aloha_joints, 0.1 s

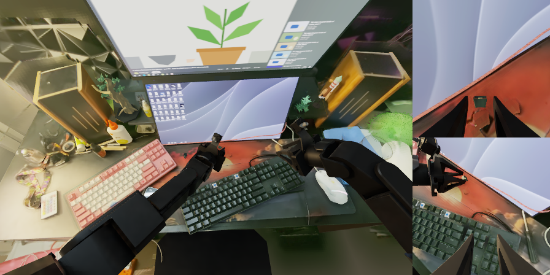R joints 4 36 16 -106 -33 19 49, 461 -205 162, 50 43 -75, 65 -76 0, 28. L joints 14 -5 -47 61 17 7 -8, 549 -26 20, 73 -46 -51, -54 -84 -1, 31. Torso joints 0. Base. Camera 218 24 655, 51 0 -86, -1 -100 -1
[0.238, -0.095, -0.822, 1.062, 0.295, 0.122, -0.131, 0.31, 0.071, 0.625, 0.273, -1.851, -0.576, 0.328, 0.860, 0.28, 0.000, 0.000, 0.000, 0.000]

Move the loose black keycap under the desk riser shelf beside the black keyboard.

[0.248, -0.082, -0.822, 1.032, 0.295, 0.117, -0.118, 0.33, 0.071, 0.625, 0.273, -1.851, -0.576, 0.328, 0.860, 0.30, 0.000, 0.000, 0.000, 0.000]
